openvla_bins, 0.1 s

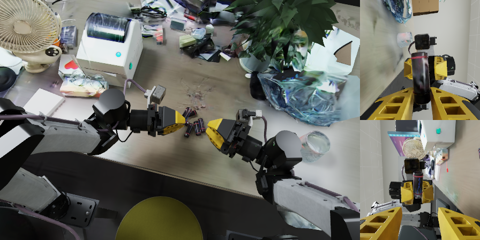R 86 23 584, -87 -45 20, -1 42 91, 40. L 1 5 586, 99 4 11, 12 -36 -93, 17. Camera 698, 7 -43 -90

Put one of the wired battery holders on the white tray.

126 127 128 129 126 128 109 128 128 128 127 129 128 10
